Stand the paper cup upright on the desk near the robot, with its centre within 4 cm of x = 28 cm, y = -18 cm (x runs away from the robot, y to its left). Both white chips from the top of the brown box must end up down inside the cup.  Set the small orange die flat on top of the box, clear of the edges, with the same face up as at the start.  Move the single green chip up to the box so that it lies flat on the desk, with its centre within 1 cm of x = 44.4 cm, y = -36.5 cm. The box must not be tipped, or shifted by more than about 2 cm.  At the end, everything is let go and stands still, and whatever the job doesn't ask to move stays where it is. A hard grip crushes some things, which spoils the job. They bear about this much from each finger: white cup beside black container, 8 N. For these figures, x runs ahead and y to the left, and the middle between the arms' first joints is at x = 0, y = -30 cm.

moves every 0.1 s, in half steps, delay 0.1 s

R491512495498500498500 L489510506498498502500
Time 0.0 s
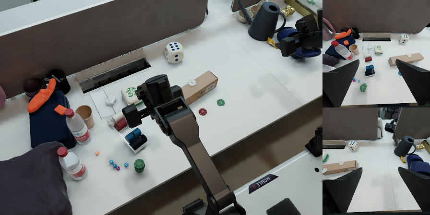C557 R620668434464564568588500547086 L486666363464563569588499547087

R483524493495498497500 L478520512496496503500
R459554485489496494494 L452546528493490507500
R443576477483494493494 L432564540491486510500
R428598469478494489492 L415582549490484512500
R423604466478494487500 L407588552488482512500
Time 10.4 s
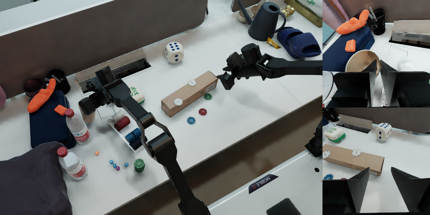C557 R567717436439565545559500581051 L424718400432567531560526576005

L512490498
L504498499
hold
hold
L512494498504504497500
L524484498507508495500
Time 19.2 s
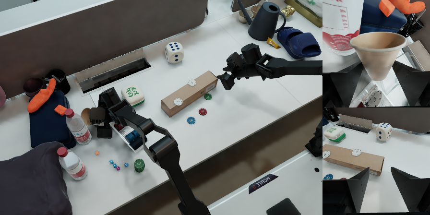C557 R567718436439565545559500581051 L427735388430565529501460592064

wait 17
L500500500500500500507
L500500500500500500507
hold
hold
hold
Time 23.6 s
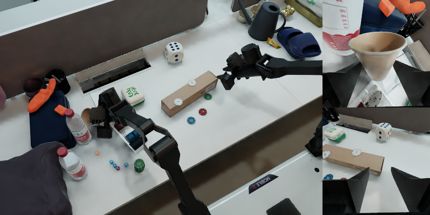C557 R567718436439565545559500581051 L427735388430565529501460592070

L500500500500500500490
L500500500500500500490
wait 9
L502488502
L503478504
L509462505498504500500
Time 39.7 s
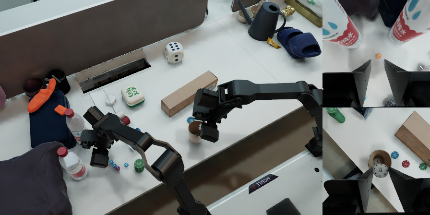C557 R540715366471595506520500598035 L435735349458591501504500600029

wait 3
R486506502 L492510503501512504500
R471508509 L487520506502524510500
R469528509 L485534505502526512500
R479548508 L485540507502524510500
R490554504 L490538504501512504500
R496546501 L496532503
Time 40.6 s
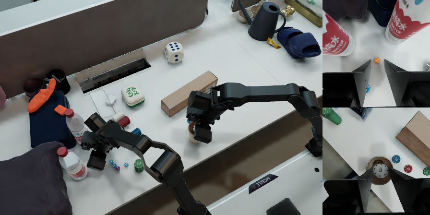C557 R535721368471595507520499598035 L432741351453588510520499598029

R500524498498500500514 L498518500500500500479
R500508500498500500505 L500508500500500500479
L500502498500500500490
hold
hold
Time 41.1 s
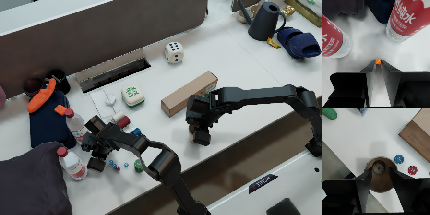C557 R535726368471595506520500598038 L431744351453588511521499598010

hold
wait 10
R500486500500500498491 L500484500
R500470500500500500491 L500468502
R507442503 L509430507
R515424506500502502500 L520400513
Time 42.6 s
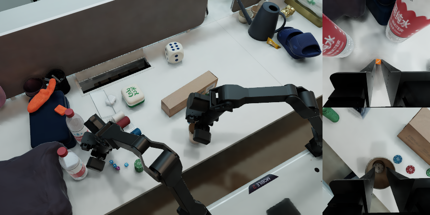C557 R535722368471595506520500598028 L432740351454588510521500598010

R547434527503508506500 L550398534500508500500
R572454543504514512500 L571410551500514500500
R599478559504518513500 L599450569500526500500
R608484563505520515500 L610478577500532500500
R614486566505520515500 L617498582500536500500
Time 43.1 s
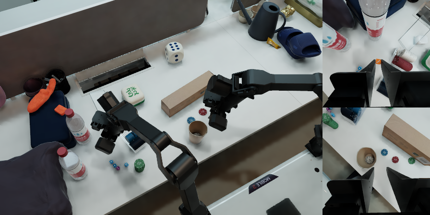C557 R551709377464593511530500596029 L448721362455588516533500594010

R615488568507520515500 L619498584500536500500
R617486568507520515500 L619498582500536500500
R614484566507520515500 L619496584500536500500
R605486560508518513500 L617494584500536502500
R594488555508516511500 L617496582500536500500
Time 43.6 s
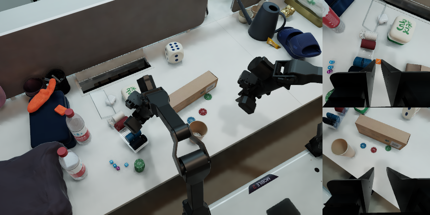C557 R579705394455586524547500588029 L478720383463588529562500579010

R565490538505510507500 L617498582500536500500
R542494523503506506500 L617496584500536500500
R517498507 L610496577500534502500
R506500501 L601498570500532500500
L565522548500520500500
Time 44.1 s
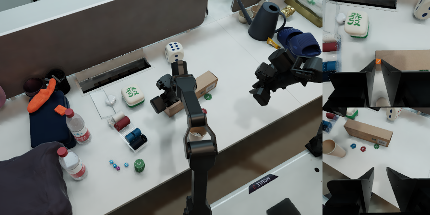C557 R591703402453583530553500585029 L507720403473588539582500557010

L537542528500512500500
L512542510
L505526503
L500510502
L498504500
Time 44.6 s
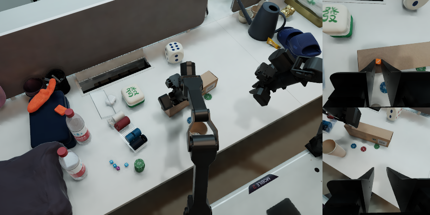C557 R591703401453583530553500585029 L514727407476588541587500550010

hold
hold
hold
L500498502502500500517
L500498500500500500517
L500486500500500500511
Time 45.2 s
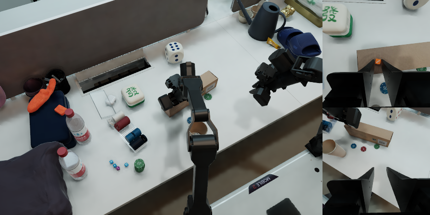C557 R591703401452583530553500585029 L514728408476588541587500550023

L500472500
L502444488500502500500
L505420479500506500500
L507418456500514502500
L510434436500522502500
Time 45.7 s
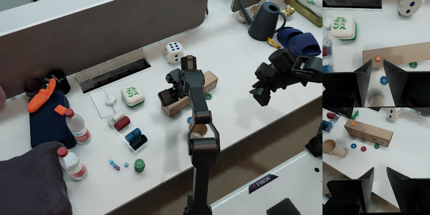C557 R591703401452583530553500585029 L514715404478588542588500548025

L509458444500518500500
L504474463500512500500
L501490484
L501498496
hold
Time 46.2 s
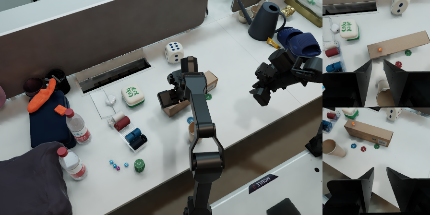C557 R591703401452583530553500585029 L515706395482588544593500537025

hold
hold
hold
hold
hold
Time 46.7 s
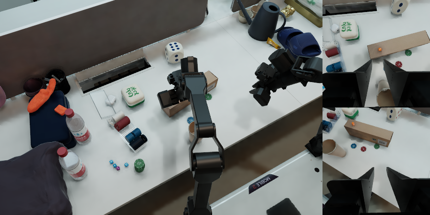C557 R591703401452583530553500585029 L515707395482588544593500537025

hold
hold
hold
hold
hold
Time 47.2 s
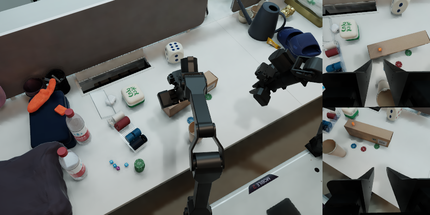C557 R591703401452583530553500585029 L515707395482588544593500537025

hold
hold
hold
hold
hold
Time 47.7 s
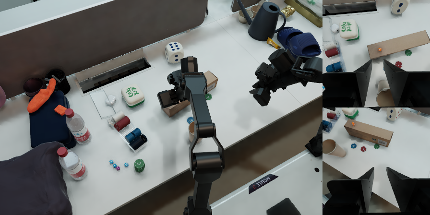C557 R591703401452583530553500585029 L515707395482588544593500537025

done
